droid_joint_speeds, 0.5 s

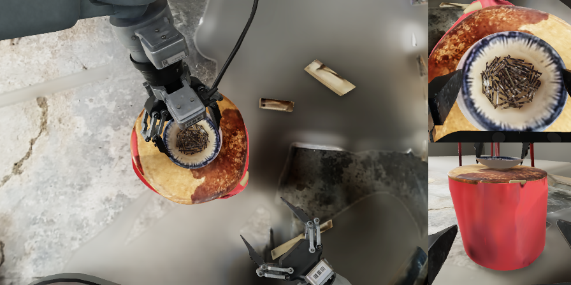R joints -89 70 30 79 12 40 -60, 267 -100 174, 48 87 -12, 88 -47 9, 99. L joints -3 -50 71 -75 -27 -20 66, 345 62 214, -45 -54 -71, -77 64 -1, 91. Camera 271 106 835, 14 -12 -98, 33 -93 16

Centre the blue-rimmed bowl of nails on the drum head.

[0.00, 0.00, 0.00, 0.00, 0.00, 0.00, 0.00, 0.02, 0.00, 0.00, 0.00, 0.00, 0.00, 0.00, 0.00, 0.00]
